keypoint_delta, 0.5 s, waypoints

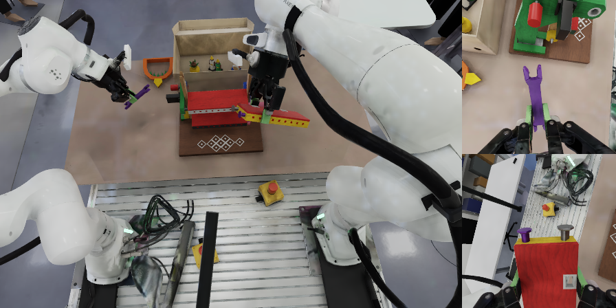R 69 639 419, -24 73 -64, -36 55 76, 73. L -350 770 587, 39 92 6, 28 -6 -96, 15. Camera 939, -1 90 43, 100 1 0

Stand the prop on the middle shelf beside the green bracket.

R433458532511522527557486465 L508460457558461520570459492
